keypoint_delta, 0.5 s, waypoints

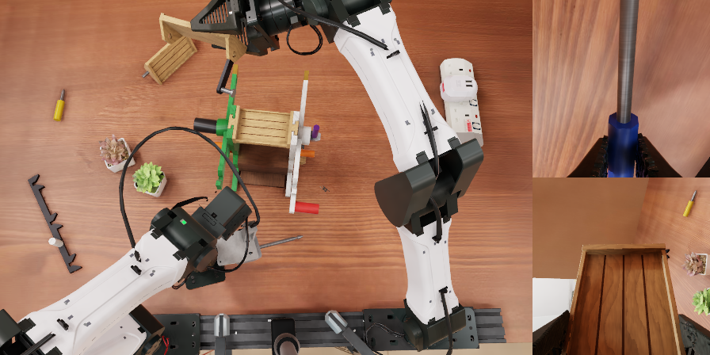R -88 553 391, -94 33 -9, 31 93 21, 62. L -120 826 99, -3 100 1, 25 2 -97, 14. Camera 880, -1 95 30, 100 1 0

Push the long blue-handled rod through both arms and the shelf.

R523489501518561511493469527 L500500500496500514504500486
